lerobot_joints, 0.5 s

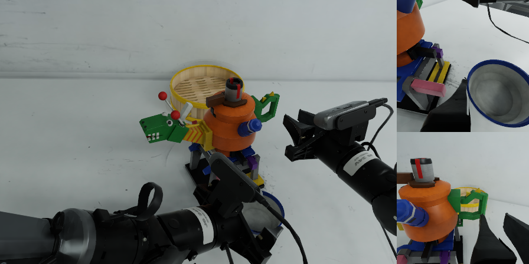R joints 10 98 -34 -16 -56 7, 421 -168 180, 91 41 -10, 41 -91 1, 29. L joints -54 101 -46 3 -21 -5, 266 -80 110, 49 -71 -50, -81 -58 3, 81. Camera 14 19 515, 74 -1 -67, 0 -100 1
{"right_j1.pos": 9.6, "right_j2.pos": 97.8, "right_j3.pos": -33.8, "right_j4.pos": -15.8, "right_j5.pos": -55.5, "right_j6.pos": 7.2, "right_grip.pos": 29, "left_j1.pos": -54.1, "left_j2.pos": 100.5, "left_j3.pos": -46.2, "left_j4.pos": 2.7, "left_j5.pos": -20.7, "left_j6.pos": -4.6, "left_grip.pos": 81}

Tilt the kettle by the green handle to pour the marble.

{"right_j1.pos": 9.6, "right_j2.pos": 98.6, "right_j3.pos": -33.6, "right_j4.pos": -16.8, "right_j5.pos": -56.7, "right_j6.pos": 8.2, "right_grip.pos": 30, "left_j1.pos": -42.7, "left_j2.pos": 95.9, "left_j3.pos": -35.6, "left_j4.pos": 27.5, "left_j5.pos": -25.2, "left_j6.pos": -17.7, "left_grip.pos": 70}
